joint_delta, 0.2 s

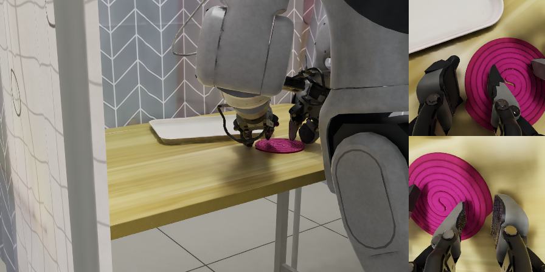R joints -112 -95 67 -119 -92 30 66, 248 -67 15, 36 15 -92, -21 -95 -23, 29. L joints 97 -67 -54 -107 73 -3 -30, 291 16 23, 50 -57 -65, -64 -75 17, 28. Camera -545 736 313, 80 -54 -26, -56 -83 0

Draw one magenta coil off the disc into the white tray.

R503495495507496504499499 L501496504501504503500499
